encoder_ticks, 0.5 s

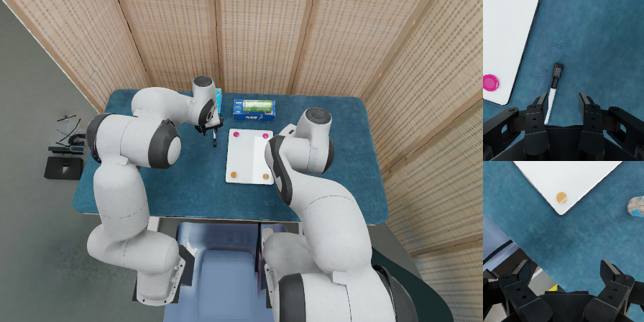R joints -8 -38 9 -161 6 124 -98, 329 -245 235, 1 0 -100, 75 -66 1, 85. L joints -9 25 -5 -118 3 142 98, 579 110 80, 0 0 -100, -37 93 0, 39. Camera -119 -45 1124, 47 0 -88, 4 -100 2
1961,1620,2148,212,2122,3461,930,85,1949,2330,1996,711,2082,3665,3159,39

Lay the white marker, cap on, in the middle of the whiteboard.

1961,1620,2148,212,2122,3461,930,85,1968,2379,1970,760,2107,3664,3288,38
